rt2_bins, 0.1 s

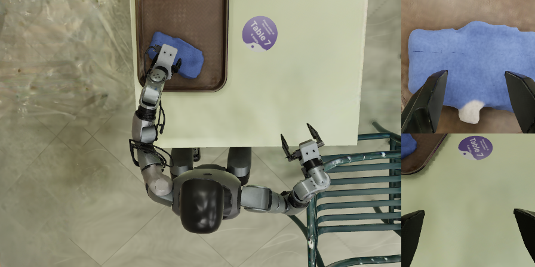R 173 -272 195, 73 36 -58, 39 -92 -7, 82. L 391 138 59, 45 -21 -87, -38 -93 3, 55. Camera 439 -4 1361, -23 3 -97, 2 -100 -3

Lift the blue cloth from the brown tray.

0 128 128 128 128 128 128 0 128 127 127 128 128 128 82
